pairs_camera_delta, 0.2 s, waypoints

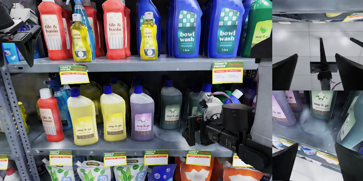R 222 158 555, -29 -9 95, 95 -12 27, 86. L -354 -87 424, 2 67 74, 100 1 -4, 87. Camera 76, -2 -94 -33

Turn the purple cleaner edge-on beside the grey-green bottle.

R: position x=-29 y=-7 z=+3 rotation rx=+1.5 ry=-14.5 rz=-4.5 grip=+1 | L: position x=+0 y=+0 z=+0
